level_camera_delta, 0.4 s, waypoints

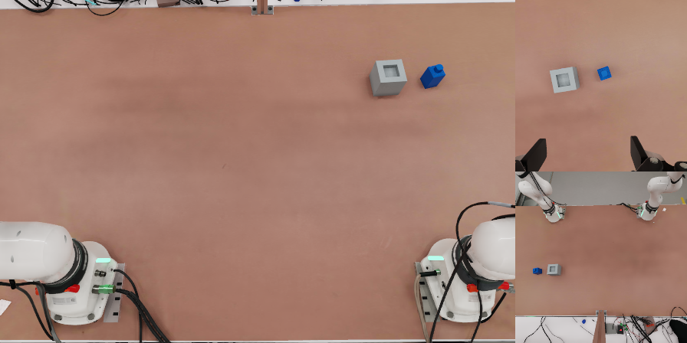R 566 567 671, -3 100 1, 100 3 -8, 90. Camera 1042, -2 93 36, 100 2 0

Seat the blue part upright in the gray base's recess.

R503537508500473500500
